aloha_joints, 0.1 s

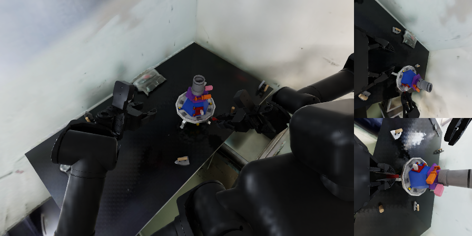R joints 80 -141 -71 -136 -115 15 -52, 367 54 79, 51 50 -70, 71 -70 2, 13. L joints 37 68 62 -131 69 57 -31, 415 337 181, 62 -53 -58, -65 -76 1, 50. Camera -29 326 767, 54 -12 -83, -21 -98 1
[0.648, 1.187, 1.082, -2.282, 1.197, 0.998, -0.547, 0.53, 1.399, -2.461, -1.238, -2.375, -2.010, 0.264, -0.900, 0.13]

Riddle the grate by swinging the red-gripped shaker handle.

[0.649, 1.187, 1.082, -2.282, 1.197, 0.998, -0.547, 0.53, 1.353, -2.391, -1.223, -2.335, -1.936, 0.366, -0.696, 0.00]
